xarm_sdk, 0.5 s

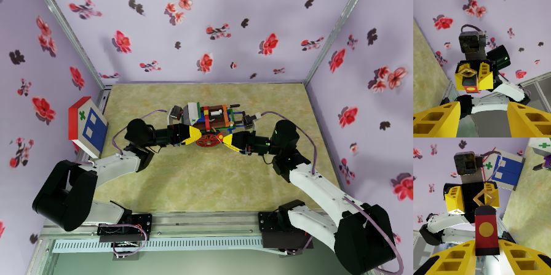R 224 -76 257, 18 98 -6, 28 -11 -95, 19. L 244 23 275, 4 -99 10, -35 9 93, 44. Camera -106 -5 847, 50 -1 -86, -1 -100 0
right.set_servo_cartesian([224.1, -75.9, 257.1, -93.9, -17.3, -9.3])
right.set_gripper_position(176)
left.set_servo_cartesian([243.6, 22.9, 274.9, 83.6, -20.3, 4.4])
left.set_gripper_position(396)

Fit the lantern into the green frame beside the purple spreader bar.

right.set_servo_cartesian([230.8, -57.6, 274.5, -91.5, -20.2, -11.6])
right.set_gripper_position(0)
left.set_servo_cartesian([243.6, 22.9, 274.9, 83.5, -20.3, 4.4])
left.set_gripper_position(398)
